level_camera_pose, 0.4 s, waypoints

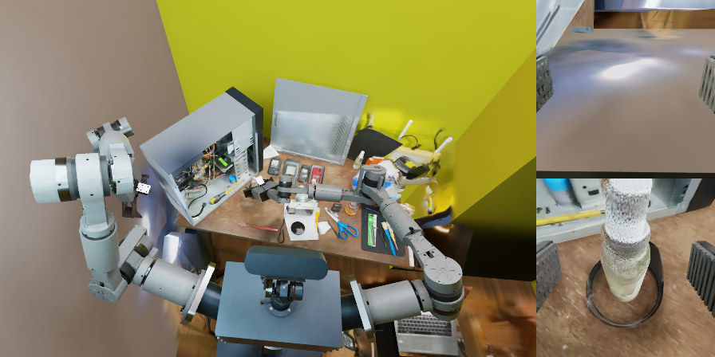R -43 1134 692, -35 71 61, 87 0 49, 74. L -395 859 448, 0 100 0, -9 0 -100, 81. Camera 1210, 1 84 54, 100 -1 0
R489783423465571561587500549074 L401715362500600500491500400081

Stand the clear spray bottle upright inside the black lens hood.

R491779420465571562587499549081
